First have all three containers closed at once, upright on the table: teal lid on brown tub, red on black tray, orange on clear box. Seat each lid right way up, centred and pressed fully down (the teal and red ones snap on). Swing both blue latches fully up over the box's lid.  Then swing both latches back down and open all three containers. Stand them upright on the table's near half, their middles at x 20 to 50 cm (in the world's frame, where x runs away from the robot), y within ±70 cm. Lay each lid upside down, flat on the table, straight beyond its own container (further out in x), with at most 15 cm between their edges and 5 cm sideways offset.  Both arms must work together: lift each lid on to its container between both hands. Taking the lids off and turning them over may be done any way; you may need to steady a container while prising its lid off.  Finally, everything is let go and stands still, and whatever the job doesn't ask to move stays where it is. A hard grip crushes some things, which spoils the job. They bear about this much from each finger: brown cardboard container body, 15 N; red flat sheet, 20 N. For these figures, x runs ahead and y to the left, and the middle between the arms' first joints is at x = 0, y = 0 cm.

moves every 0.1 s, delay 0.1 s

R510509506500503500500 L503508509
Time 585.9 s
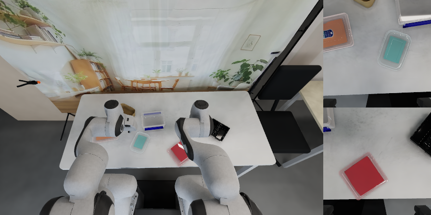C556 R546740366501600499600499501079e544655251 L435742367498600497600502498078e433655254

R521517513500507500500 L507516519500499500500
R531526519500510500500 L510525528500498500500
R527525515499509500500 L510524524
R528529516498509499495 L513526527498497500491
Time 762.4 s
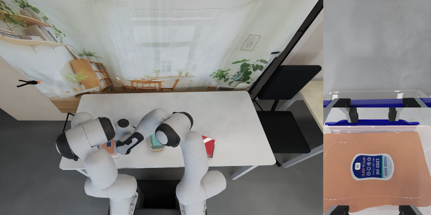C556 R410795372462592495486500599048e513681342 L378797367511599506484496599050e424655320

R499526503 L502516502496501499500
R499526502 L503514501496501499500
R499526501 L503512501497501498500
R498526501 L502509501497500498500
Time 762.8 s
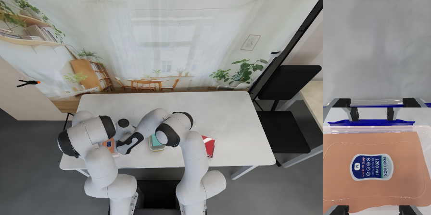C556 R410795373461592496487499599048e513681342 L375799367509599504484497599050e423656323

R498526501 L500507501498500497500
R498526500 L499506501498500497500
R498526500 L498505501499500497500
R498526500 L497503501499500497500
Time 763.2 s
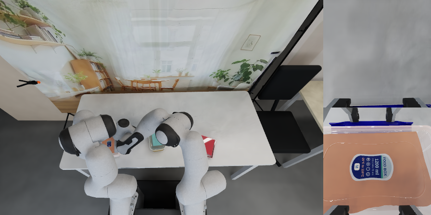C556 R410795373461592496487499599048e513681342 L374801367509600503485499599050e423657325

R498526500 L496502501500500497500
R498526500 L496501501500500497500
R498526500 L497500502
R498526500 L497500503
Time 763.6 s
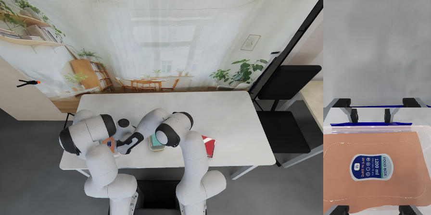C556 R410795373461592496487499599048e513681342 L374802366509600502485499599050e423658326

R498526500 L498500504
R498526500 L498500504
R498526500 L498500503
R498526500 L498500503
R498526500 L498500503
R498526500 L499500502
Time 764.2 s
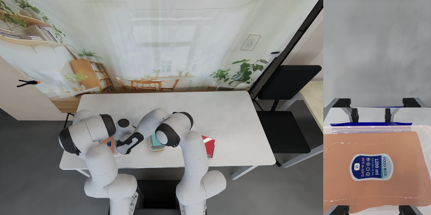C556 R410795373461592496487499599048e513681342 L374802366509600502485499599050e423658326

R498526500 L499500502
R498526500
R498526500
R498526500
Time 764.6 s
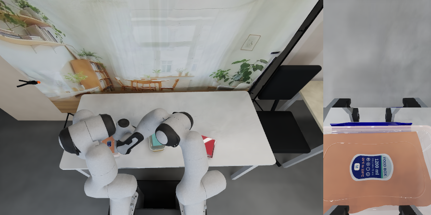C556 R410795373461592496487499599048e513681342 L374802367510599502485499599050e423658326

R498526500
R498526500
R498526500
R498526500
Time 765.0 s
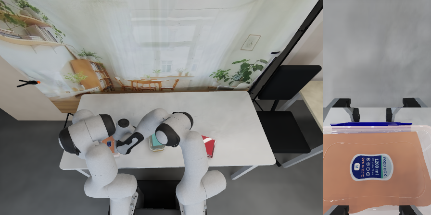C556 R410795373461592496487499599048e513681342 L373802367511599502485499599050e422658326

R498526500
R498526500
R498526500
R497515500
R497504500
R498495500 L501497500501500496500
R500487501 L503494500501500492500
R509485502500499491500 L503492501501500493500
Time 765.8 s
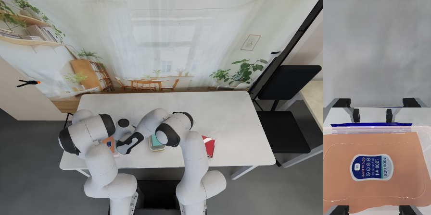C556 R410795373461592495486499599048e513680342 L374802367513599502485500599050e422658326

R516486504502499485500 L503490501501500496500
R517488503502499484500 L504490501
R516493504502500488500 L505490500
R513498503502501493500 L506490499
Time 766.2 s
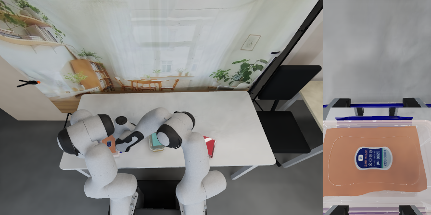C556 R414791373471596495484501599048e515676339 L374801367518598502484500599050e421658326

R512503503501502496500 L506490499
R512506502501502497500 L506491498
R511505501500502497500 L507491498
R509503501 L507491497
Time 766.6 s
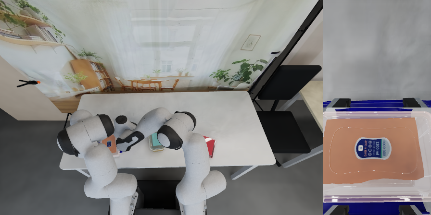C556 R417791374474597495484501599048e515674338 L374800368518598503485500599050e421658325

R506504501501501495500 L508491497
R503506501502501491500 L509491497
R502506501502501491500 L509492496
R498503502503501493500 L508492496
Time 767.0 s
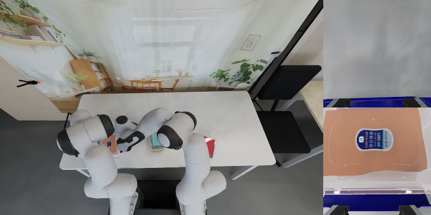C556 R420793374478597495484502599048e515674338 L375800368518598503486499599050e421657325

R496501503502501496500 L507493495
R497500504502501497500 L507493495
R498501504502502497500 L507493495
R498501504502502497500 L507493496
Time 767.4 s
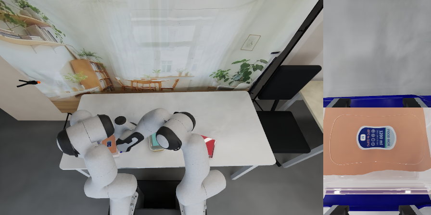C556 R420793373480598495484501599048e514674337 L375800368518598503486499599050e422657325

R498501504502502497500 L506492496
R498501504502501497500 L506492496
R497501503502501497500 L506493496
R497501502501501497500 L506493496
R497501502 L506493495
R498501503 L506493495
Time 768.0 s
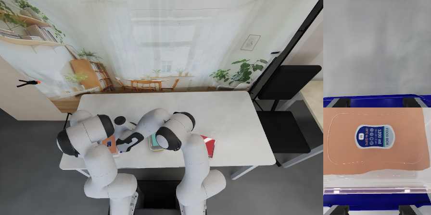C556 R420793374481598496485501599048e514674337 L375800368518598503486499599050e422657324

R498501503 L506493495
R498501503 L506493495
R498501502 L506493496
R498501502 L506493496
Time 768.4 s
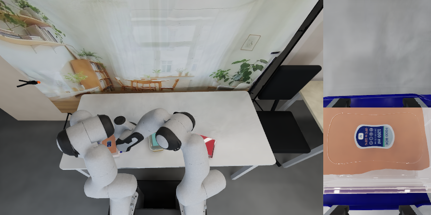C556 R420793374481598496485501599048e513674336 L376799368518598503486500599050e422657324

R497501502 L504495498
R498501502 L503496498
R498501502 L501498498
R498502501 L501498498
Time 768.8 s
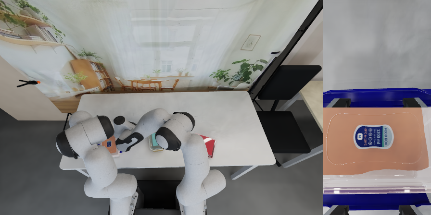C556 R419793374482598496485501599048e513674336 L377798368519598503485500599050e422656322

R498502501 L501498499
R498502501 L501498499
R498502501 L501498499
R498502501 L501498499
R498501501 L501498499
R498501501 L501498499
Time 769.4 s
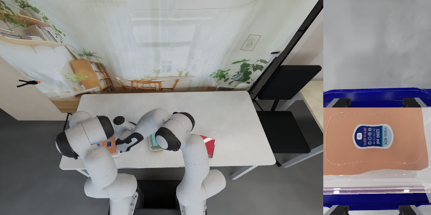C556 R419793374483598497485501599048e513674336 L377798368518598503485500599050e422656322

R499501501
R499502501
R500502501
hold
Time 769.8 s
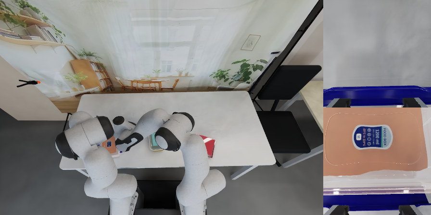C556 R419793374483598497485500599048e513674336 L377798367518598503485500599050e422656321

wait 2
R499507502 L501502501500499500500
R499512504500498500500 L502502503
R499518504 L502505503
R498522503 L502508502
R497525502 L501514502
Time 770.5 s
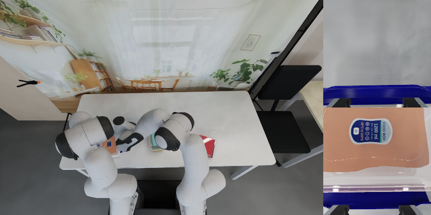C556 R420795375484599497484500599048e512675337 L377798367519598503484500599050e422656321

R496526501 L500520502
R496526501500500503500 L498526502
R496526502500500503500 L494529501
R495525501499500508500 L493531502501501497500
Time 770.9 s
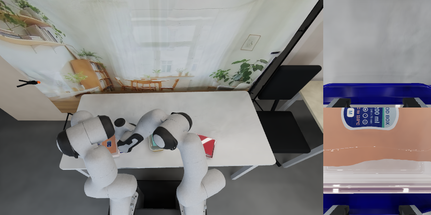C556 R421802375485599497484501599048e510679339 L379800367519598503482500598050e422657324

R493522501498501512500 L493530503502501492500
R494517501498500512500 L493524505502501492500
R493513501497500515500 L497520506503501488500
R492509500497499518500 L501516508504501485500
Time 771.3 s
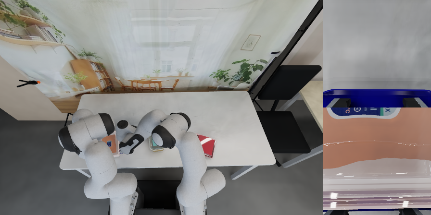C556 R420807375478598497485500599048e510683342 L379806366524597503482501598050e420660329

R492505498497499517500 L503514509505501485500
R492503497497499516500 L504512509505501486500
R491502496497499515500 L505512509505501488500
R491500496497499514500 L506511509504502489500
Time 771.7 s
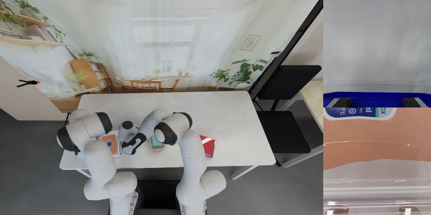C556 R418809376466594495485500599048e512687347 L380807366537593505482502598050e417662330

R492500496497499510500 L506511509504502492500
R493499497498499508500 L505510509503501495500
R494499497499499506500 L504510508503501496500
R494499497499499506500 L504509508503501497500
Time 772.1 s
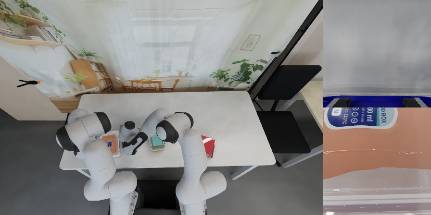C556 R416810375461592494485500599048e514689349 L381808367541591506483502598050e416663331

R494499497499499505500 L503509508503501497500
R495499497499499505500 L503509508503501497500
R495499497499499505500 L503509508503501497500
R495499497499499505500 L503509508503501497500
R495499497499499505500 L503509508503501497500
R495499497499499505500 L503508507502501497500
R495500497499500505500 L503507505
